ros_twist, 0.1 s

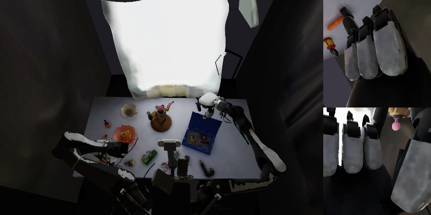R 445 -196 233, -27 50 -82, -88 -47 1, 35, tips 33 105 75, 35 44 80, 22 77 10, 38 76 -3, 52 74 -17. L 237 364 99, 47 -10 -88, 11 99 -5, 66, tips 30 -113 77, 31 -23 80, 21 -71 12, 36 -70 -1, 51 -70 -13. Camera -127 9 1200, 53 3 -85, 4 -100 -2

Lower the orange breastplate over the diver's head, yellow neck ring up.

right_twist: {linear: {x: 0.000, y: 0.000, z: 0.000}, angular: {x: 0.00, y: 0.00, z: 0.00}}
right_gripper: {position: 0.041}
right_thumb: {thumb_x: 0.000, thumb_y: 0.000, thumb_z: 0.000}
right_index: {index_x: 0.000, index_y: 0.000, index_z: 0.000}
right_middle: {middle_x: 0.000, middle_y: 0.000, middle_z: 0.000}
right_ring: {ring_x: 0.000, ring_y: 0.000, ring_z: 0.000}
right_little: {little_x: 0.000, little_y: 0.000, little_z: 0.000}
left_twist: {linear: {x: -0.146, y: 0.060, z: -0.043}, angular: {x: 0.06, y: 0.00, z: 0.23}}
left_gripper: {position: 0.073}
left_thumb: {thumb_x: 0.000, thumb_y: 0.000, thumb_z: 0.000}
left_index: {index_x: 0.000, index_y: 0.000, index_z: 0.000}
left_middle: {middle_x: 0.000, middle_y: 0.000, middle_z: 0.000}
left_ring: {ring_x: 0.000, ring_y: 0.000, ring_z: 0.000}
left_little: {little_x: 0.000, little_y: 0.000, little_z: 0.000}
